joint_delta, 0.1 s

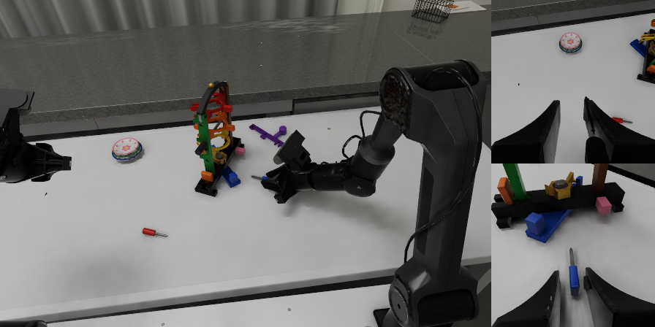R joints 3 117 -35 -60 -52 16, 351 -114 14, 49 69 -54, 81 -58 -1, 21. L joints -7 49 -46 -2 45 2, 241 263 226, 70 -6 -71, -13 -99 -5, 25. Camera -172 -31 582, 72 -4 -70, -9 -99 -4

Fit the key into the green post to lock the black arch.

R500498500501499499496 L500500500500500500501
